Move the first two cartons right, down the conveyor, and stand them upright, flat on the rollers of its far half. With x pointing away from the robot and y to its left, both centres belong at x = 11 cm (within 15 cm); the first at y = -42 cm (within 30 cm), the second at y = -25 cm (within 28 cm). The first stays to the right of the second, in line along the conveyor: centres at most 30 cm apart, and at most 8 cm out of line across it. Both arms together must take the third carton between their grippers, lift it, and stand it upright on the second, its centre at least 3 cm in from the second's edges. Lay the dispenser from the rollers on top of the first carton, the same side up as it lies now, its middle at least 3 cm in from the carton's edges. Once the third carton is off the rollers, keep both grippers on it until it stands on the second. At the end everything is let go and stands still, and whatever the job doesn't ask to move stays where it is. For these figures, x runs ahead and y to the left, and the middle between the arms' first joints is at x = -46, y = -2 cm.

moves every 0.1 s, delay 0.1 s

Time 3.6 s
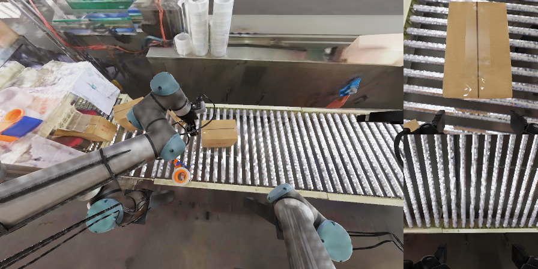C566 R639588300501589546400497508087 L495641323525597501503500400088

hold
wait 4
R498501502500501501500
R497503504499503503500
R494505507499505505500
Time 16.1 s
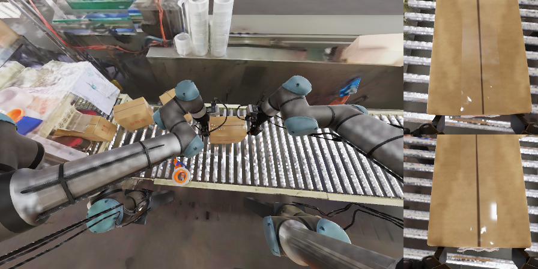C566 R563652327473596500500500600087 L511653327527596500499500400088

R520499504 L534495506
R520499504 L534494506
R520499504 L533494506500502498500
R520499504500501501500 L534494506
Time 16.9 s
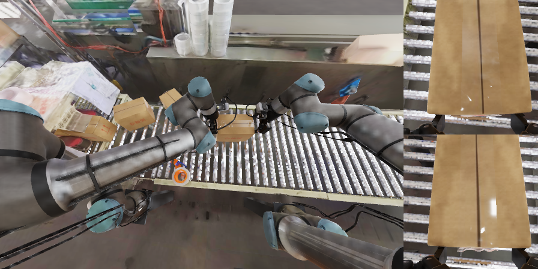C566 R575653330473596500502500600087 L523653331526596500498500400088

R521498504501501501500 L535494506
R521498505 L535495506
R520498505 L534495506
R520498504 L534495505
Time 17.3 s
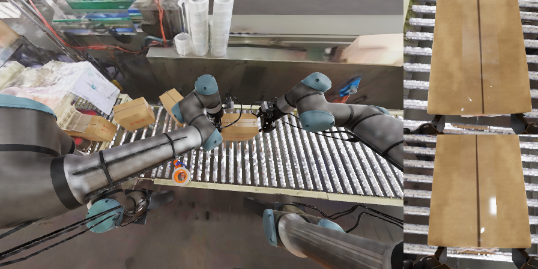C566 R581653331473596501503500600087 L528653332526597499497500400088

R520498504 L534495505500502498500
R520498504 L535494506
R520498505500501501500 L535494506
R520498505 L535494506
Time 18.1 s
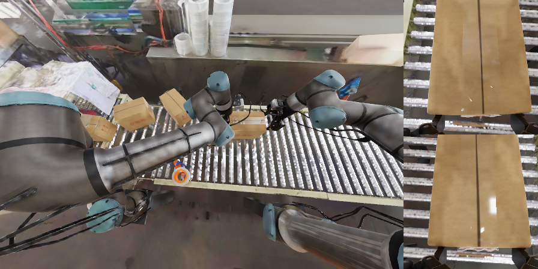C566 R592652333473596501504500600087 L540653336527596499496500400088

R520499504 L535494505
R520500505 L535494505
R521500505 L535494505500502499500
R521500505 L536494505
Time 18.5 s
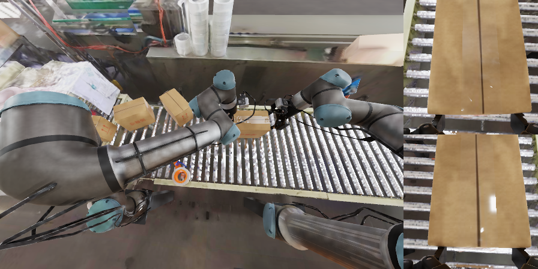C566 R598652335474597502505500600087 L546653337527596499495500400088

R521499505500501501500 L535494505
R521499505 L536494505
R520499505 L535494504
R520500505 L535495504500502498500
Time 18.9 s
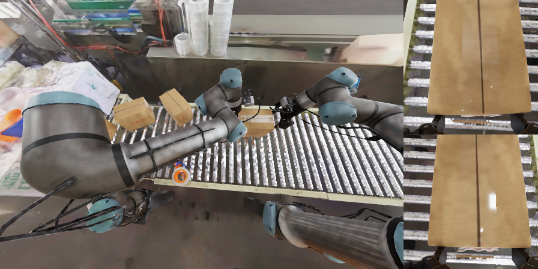C566 R604652336474597502506500600087 L552653339526596499494500400088

R520500504 L535495504
R520500504 L535495504
R520500504500501501500 L535495504
R520500505 L535495504
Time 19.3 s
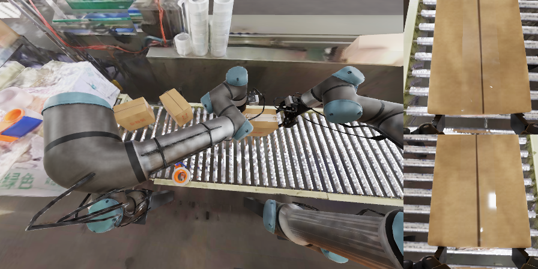C566 R609652337474596502507499600087 L557653341526596498493500400088

R520500505 L535495504500502499500
R520500505 L535495504
R520500505 L535495504
R519503505 L534497503
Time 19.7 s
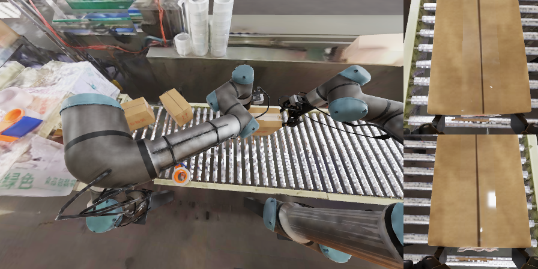C566 R615652339474596503508499600087 L563653342526596498492500400088

R518506505 L533500503
R518508505 L533502503
R514507503 L529502501
R508507502 L523501500
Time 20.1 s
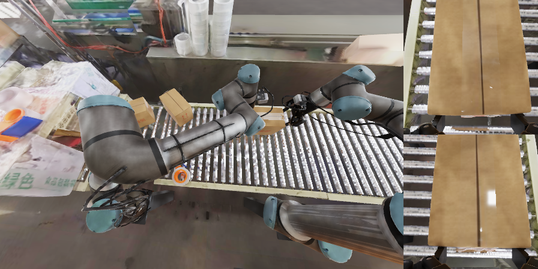C566 R621654340474596503508499600087 L568654344526597498492500400088

R504506501 L519501499
R500506501 L515501498
R498506500 L513501498
R497507499 L512501497
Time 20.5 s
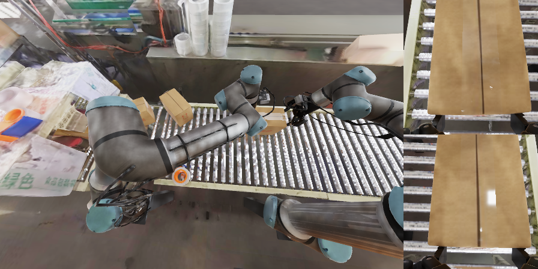C566 R622655340474597503508499600087 L570655344526597498492500400088

R497507499 L511502497
R497507498 L509504497
R498507497499501501500 L507505497
R502506496 L502506498500501500500
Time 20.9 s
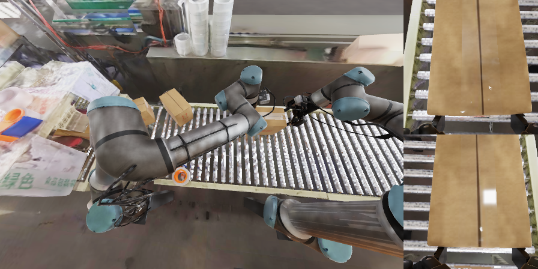C566 R623656341474597503508499600088 L571656345526596498492500400088

R505505496498501500500 L498507498
R508499496 L494501498
R511493496 L491495499
R513488497 L489489499
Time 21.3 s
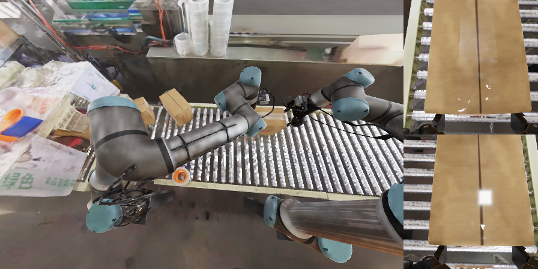C566 R624657340474596503508500600088 L570657345526597498492500400088

R511482498 L491482500
R508478498 L493479500
R505476499 L496477500
R503475499 L498476500
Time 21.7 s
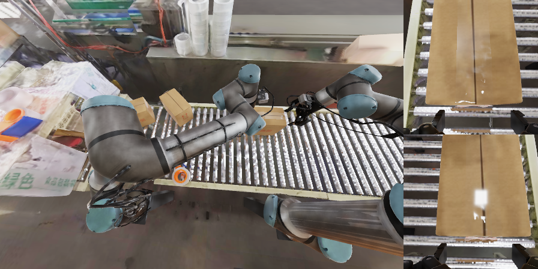C566 R626653340474597502508500600088 L568654345526597498491500400088

R502475499 L500474500
R502474499 L500474500
R501474499 L500474500
R501475499 L500474500
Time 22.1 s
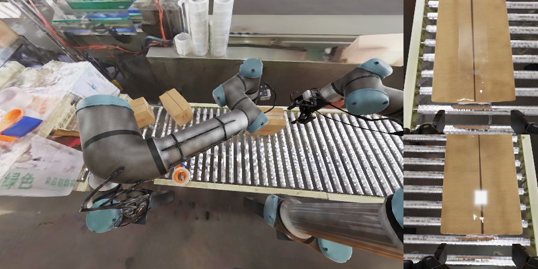C566 R626648340474597502508500600088 L568648345526597498491500400088

R501481499 L500480500
R501487499 L500486500
R501492499 L500492499
R501496499 L500495499
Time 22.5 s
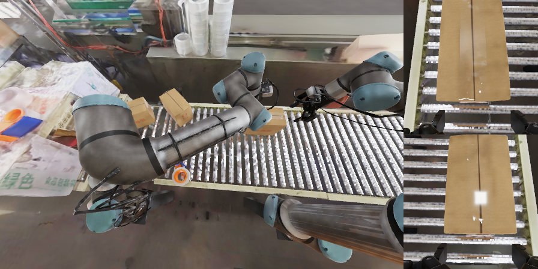C566 R626643340474597502508500600088 L568643345526597498491500400088

R501498499 L500497499
hold
hold
hold
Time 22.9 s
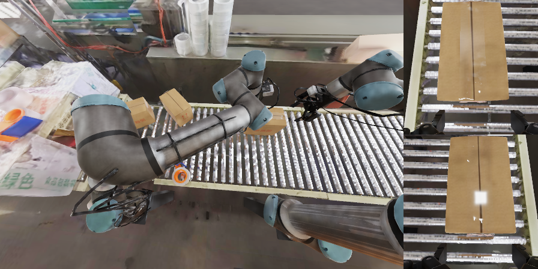C566 R626642340474597502508500600088 L568642345526597498491500400088

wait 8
L498501503
L492501509500501501500
L481501518500503502500
L468502530501506503500
L454502541501509503500
L439503552502512504500
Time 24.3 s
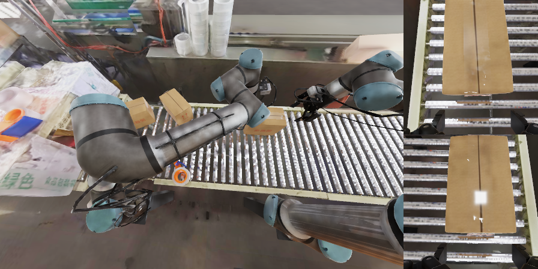C566 R627642340474597502508500600088 L564642348525597498489500401088

L425503560502515504500
L412502566502517504500
L400501569501519504500
L389500570500521504500
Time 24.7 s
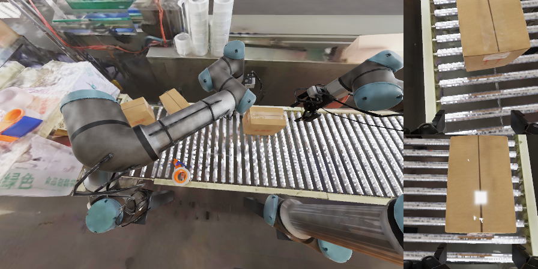C566 R626642340474597502508500600088 L547644362521598496477501403088

L412499553500516503500
L406498551500517502500
L399498549499518502500
L385498551499520501500
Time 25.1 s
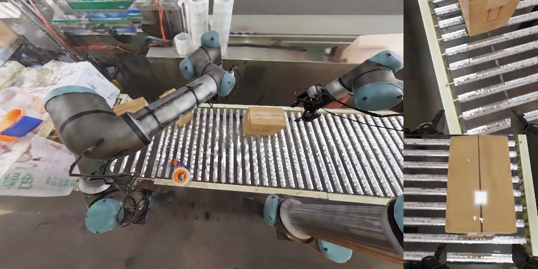C566 R626642340474597502508500600088 L524644377518598493463500407088

L407497539499517501500
L400497537499518500500
L396497533498518499500
L386496532498520499500
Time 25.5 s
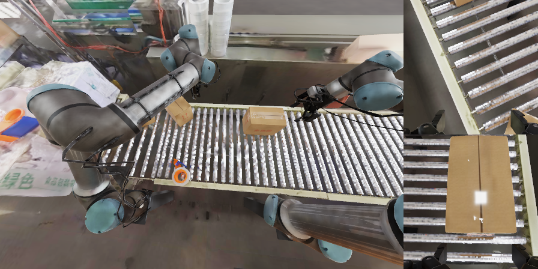C566 R626642340474597502508500600088 L499644387515598490449499414088

L380496529497520498500
L380496524497520497500
L385495518497519496500
L393495513498518496500
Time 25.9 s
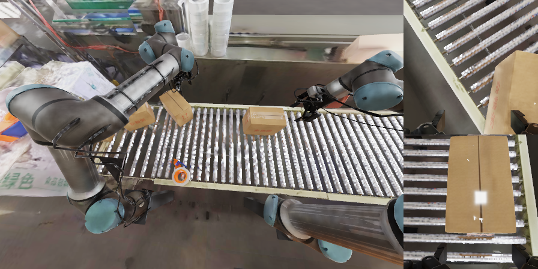C566 R626642340474597502508500600088 L472644395514598485435498424088

L405495508498516496500
L419495505498513496500
L435495502499511497500
L453496501499508497500
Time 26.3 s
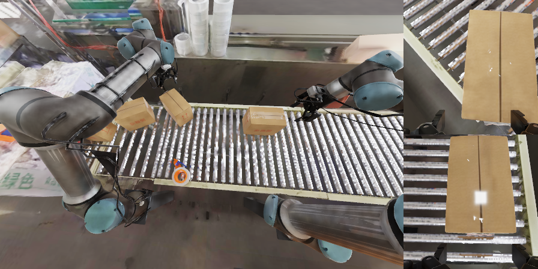C566 R626642340474597502508500600088 L448644398515597481425499434088

L470497500500505498500
L483497500
L491497500
L495498500
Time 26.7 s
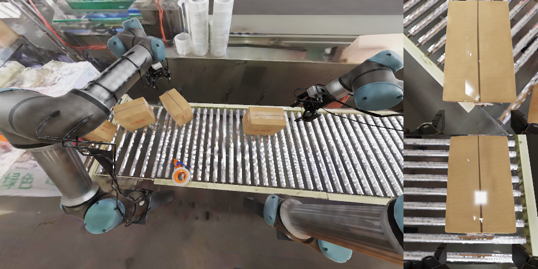C566 R626642340474597502508500600088 L440643398516597480422500438088

L497498500
L498498500
hold
hold
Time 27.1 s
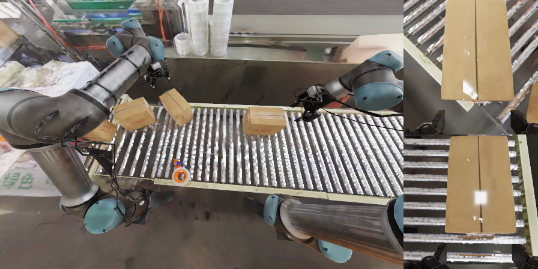C566 R626642340474597502508500600088 L439643398516597480422500438088

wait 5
R499500501
R495499504500501499500
R488499509499503499500
R479499516499505498500
R470499522498507497500
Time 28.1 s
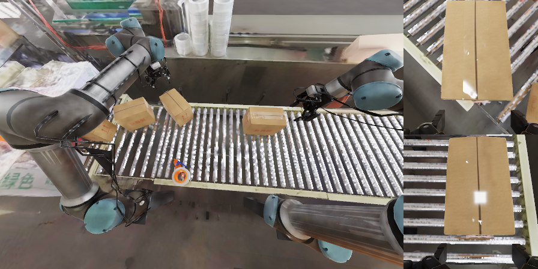C566 R625642341475597502509500600088 L438642398516597480422500438088

R459499529498508496500
R449499534498510496500
R438499538498512495500
R426499541498514495500
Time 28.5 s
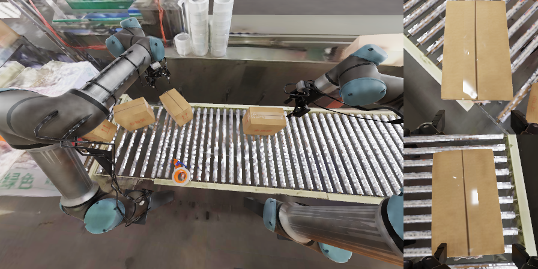C566 R614641348478598502517502599088 L438642398516597480422500438088

R415499542498516495500
R404499542499517495500
R394499540499518495500
R384500536500519496500
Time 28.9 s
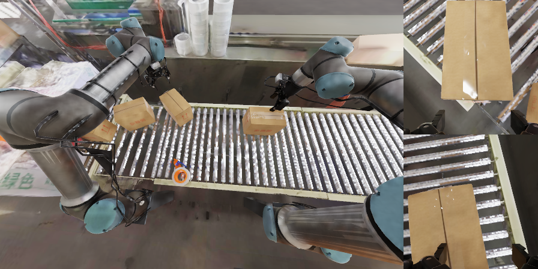C566 R597641357482598503528502596088 L439642398516597480422500438088

R375500531501520497500
R402501522501515498500
R397501517502516498500
R390502511502516499500
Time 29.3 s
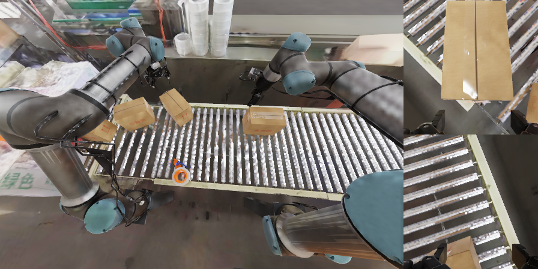C566 R570640365486599506543501590088 L439642398516597480422500438088

R377502506503518500500
R366503500503519501500
R395503497503515501500
R393503492503515502500
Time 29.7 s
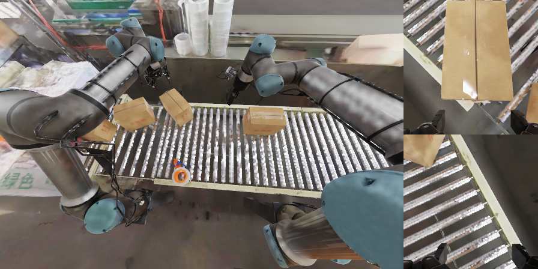C566 R538641368487599511557498582088 L439642398516597480422500438088

R392503486503515502500
R385503480503515503500
R382504474503516504500
R385504470503515504500
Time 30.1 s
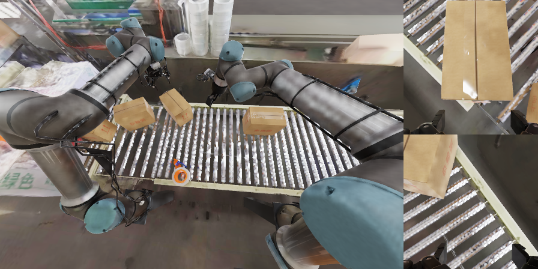C566 R516641365487598515565497576088 L439642398516597480422500438088

R393504468502514505500
R405504467502512505500
R419504470501511504500
R436504474501509504500
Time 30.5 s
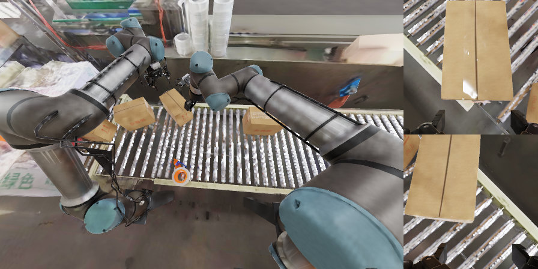C566 R489641358485597518574499567088 L439642398516597480422500438088

R454503480501506503500
R471503487500504502500
R484502493
R492502497
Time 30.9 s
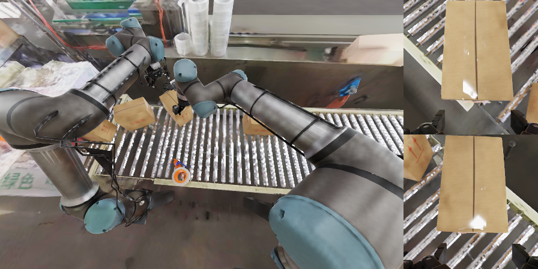C566 R476642353484597520578500563088 L439642398516597480422500438088

R496502499
R498502499
R499502499
R500502500
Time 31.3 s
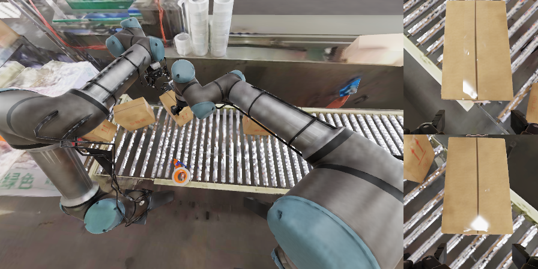C566 R475642352483597520578501562088 L439642398516597480422500438088

hold
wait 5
R501506500 L500506500
R500512500 L500512500
R500518500 L500518500
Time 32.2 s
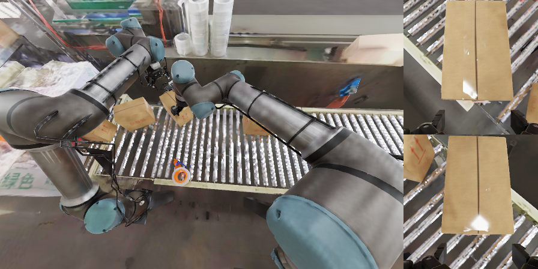C566 R475643352483597520578501562088 L438643398516597480422500438088

R500523499 L500522501
R500525499 L500524501
R500525499 L500525501
R500526499 L500525501
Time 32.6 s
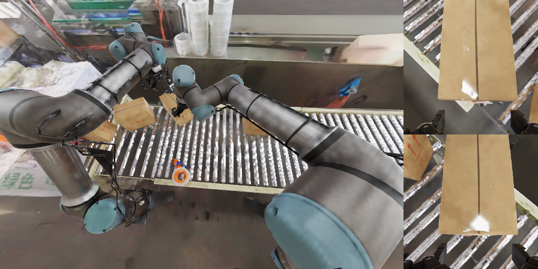C566 R475647352483597520578501562088 L439647398516597480422500438088

R500526499 L500525501
R500522499 L500521501
R498520501 L502519499
R497518503 L503517497
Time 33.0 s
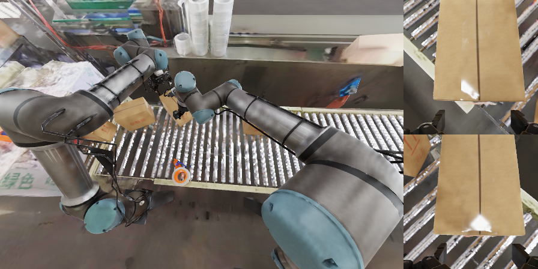C566 R475653352483597520578501562088 L439653398516597480422500438088

R496517504 L504516495
R497514503 L504512496
R496509504 L504509496
R496505504 L504505496
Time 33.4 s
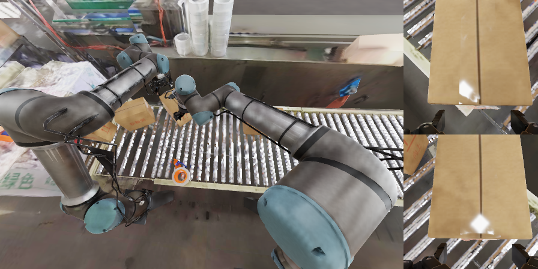C566 R475657353484597520578501562088 L439657397516597480422500438088

R495502505 L506502495
R494500506501501500500 L507499494500501500500
R494497506 L508497494
R495495506502501501500 L508496494499501499500
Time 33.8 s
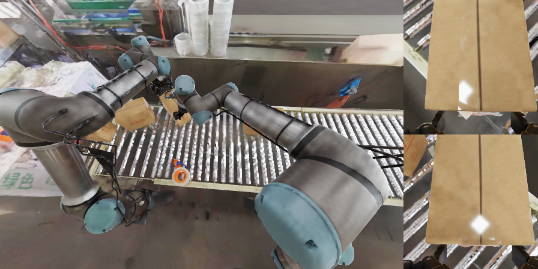C566 R474658354484597520578500562088 L440659396516597479422500438088

R495494505 L508496495
R496488505 L508490495
R496482504 L507485496
R496476505 L507479496
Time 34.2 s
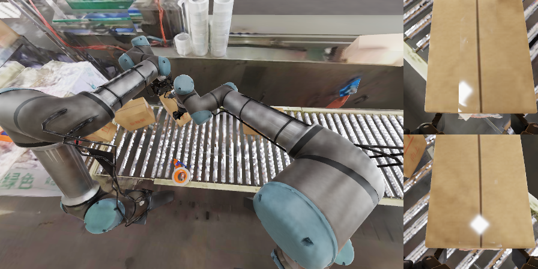C566 R473658355484597520579500562088 L440658396516597479421499438088

R496474504 L508478496
R496476505 L507481497
R496481504 L507486497
R496485504 L507490497
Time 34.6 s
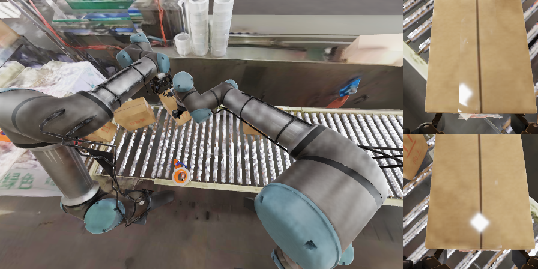C566 R473654355484597520579500562088 L440655396516596479421499438088

R496488504 L507493497
R497489504 L507494497
R497490504 L507495496
R497490504 L507495496
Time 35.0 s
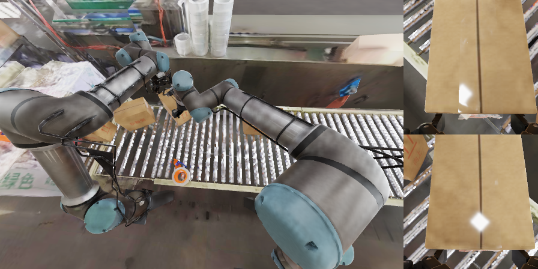C566 R473653355484597520579500562088 L441654396516596479421499438088

R497490504 L507495496
R497490504 L507495496
R497491503 L507496496
R497491503 L507496496
R497491503 L507496496
R497491504 L507496496
R497491504 L507496496
R497491504 L507496496
R497491504 L507496496
R497491504 L507496496
R497491504 L507496496
R502491503502498502500 L511496493500499499500
R508491502502496502500 L515496491500497499500
R514492501502495502500 L518496488500495499500
R518492500502494501500 L522495486500494499500
R520493499502493501500 L523495485500494498500
R521493499502493501500 L524495484500494498500
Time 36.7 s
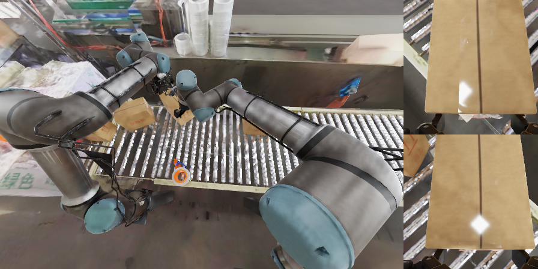C566 R476653355483597520576500564088 L442654394516597480424499436088

R521493499502493501500 L525495484500494498500
R520493499502493502500 L524495485500494499500
R520492499502493502500 L524494485500494499500
R520492500502493502500 L525494485500494499500
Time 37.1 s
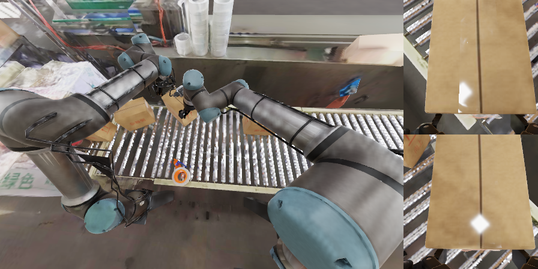C566 R483653354482597519572500569088 L447654391518597481428499431088

R521492500502493502500 L525494484500494499500
R521493499502493501500 L526494484500493498500
R521493499502493501500 L526495483500493498500
R521493499502493501500 L526495483500493498500
